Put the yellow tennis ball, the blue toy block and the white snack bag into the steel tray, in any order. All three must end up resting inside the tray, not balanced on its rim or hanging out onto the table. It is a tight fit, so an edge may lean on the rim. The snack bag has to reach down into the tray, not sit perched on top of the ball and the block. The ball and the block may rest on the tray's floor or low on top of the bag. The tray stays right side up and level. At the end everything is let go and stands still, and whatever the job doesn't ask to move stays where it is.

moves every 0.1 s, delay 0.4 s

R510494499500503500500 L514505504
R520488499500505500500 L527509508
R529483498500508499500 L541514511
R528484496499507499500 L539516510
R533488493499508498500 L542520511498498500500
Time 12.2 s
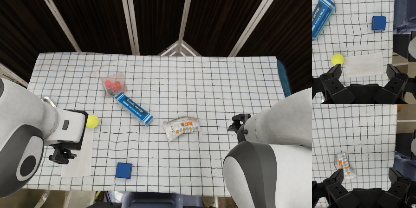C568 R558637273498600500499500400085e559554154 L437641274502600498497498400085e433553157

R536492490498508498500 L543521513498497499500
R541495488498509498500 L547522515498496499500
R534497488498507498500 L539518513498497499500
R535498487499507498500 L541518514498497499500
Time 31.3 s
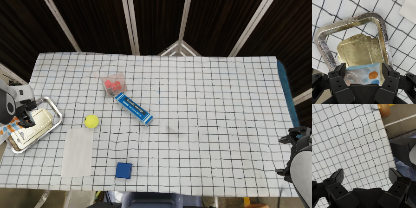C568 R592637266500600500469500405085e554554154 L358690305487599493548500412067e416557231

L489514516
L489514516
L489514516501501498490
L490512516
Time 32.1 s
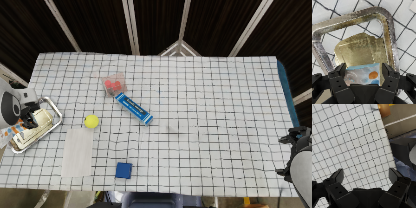C568 R592637266500600500469500405085e554554154 L356698306487599492549500413067e413561236

L492505516
L493505515
L494503512
L496501508
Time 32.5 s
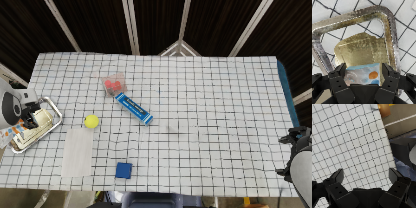C568 R592637266500600500469500405085e554554154 L356699306488599492549500413067e413562237

L499499504
L502497500
L503496498
L503496497
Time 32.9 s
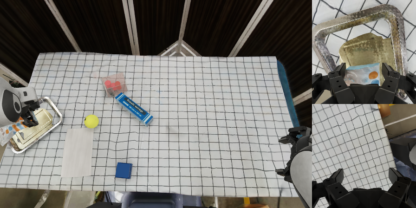C568 R592637266500600500469500405085e554554154 L353701309489599494548500412067e412564239

L503496497
L503496497
L502496498
L502496498
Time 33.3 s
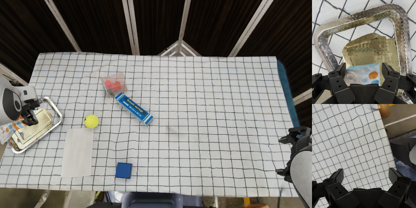C568 R592637266500600500469500405085e554554154 L353701310489599494548500412067e411565240

L502496498
L502497498
L502498498
L502500498
L502501497
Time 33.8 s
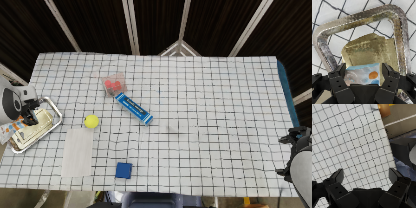C568 R592637266500600500469500405085e554554154 L353701310489599493548499412067e411564240

L501501497
L501501497
hold
hold
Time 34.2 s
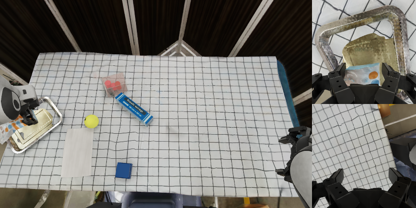C568 R592637266500600500469500405085e554554154 L353700310489599493548499412067e412564240

hold
hold
hold
hold
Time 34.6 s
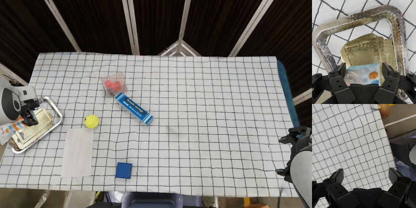C568 R592637266500600500469500405085e554554154 L354700310489599493548499412067e412564240

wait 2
L499508501
L498514501
L497518501
L497517501
L497519503
L497519504
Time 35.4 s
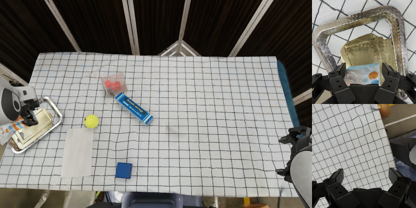C568 R592637266500600500469500405085e554554154 L354700309489599493548499412067e412564239

L497519505
L497520505
L497520505
L497520506
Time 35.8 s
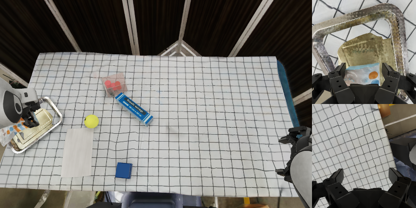C568 R592637266500600500469500405085e554554154 L354703308489599494548500412067e411564240

L497517506
L496514506
L496512506
L496510507
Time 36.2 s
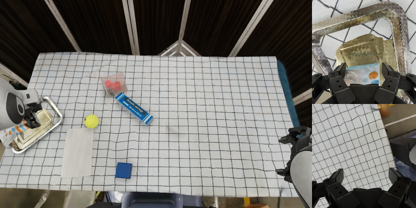C568 R592637266500600500469500405085e554554154 L354705308489599494548500412067e411565241

L496509507
L496510507
L496509507
L496507506
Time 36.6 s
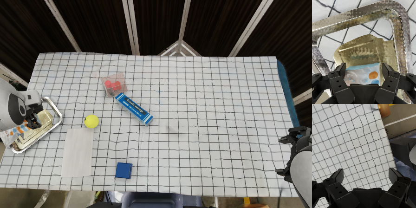C568 R592637266500600500469500405085e554554154 L354707308489599494548500412067e410566242

L496504506
L497501504
L499499502
L500498500
L501498498
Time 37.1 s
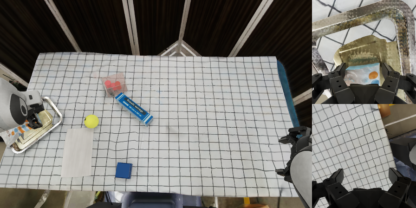C568 R592637266500600500469500405085e554554154 L354709309489599494548499412067e410568244

L501498498
L501498497
L502498498
L502498498
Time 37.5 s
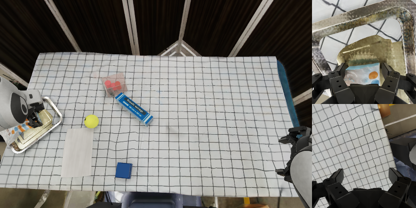C568 R592637266500600500469500405085e554554154 L353710310489599494548500412067e409569245

L502498498
L502498498
L502498498
L502498498500500500518
L502498498500500500518
L502498498500500500518
L502498498500500500514
L502498498
L502498497
L502499497
